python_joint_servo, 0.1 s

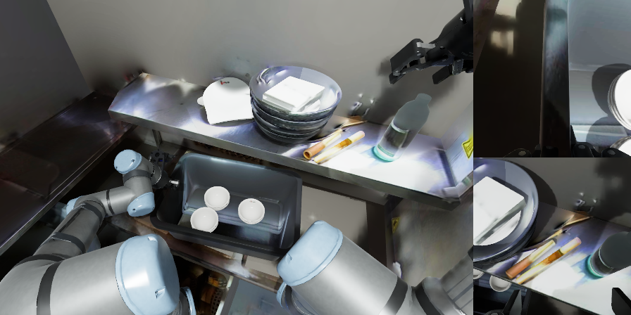R joints 45 -101 42 -52 -69 -43, 374 -356 733, 50 0 -87, 2 -100 1, 87. L joints -68 -84 -129 -41 70 27, 504 264 165, 37 -22 -91, -18 -97 16, 10. Camera -91 1 974, 69 0 -72, 2 -100 2
right.servo_j([0.778, -1.770, 0.727, -0.907, -1.203, -0.746])
right.gripper.move(0.087)
left.servo_j([-1.195, -1.474, -2.250, -0.709, 1.228, 0.476])
left.gripper.move(0.010)

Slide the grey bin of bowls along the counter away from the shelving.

left.servo_j([-1.248, -1.461, -2.259, -0.691, 1.244, 0.416])
left.gripper.move(0.000)
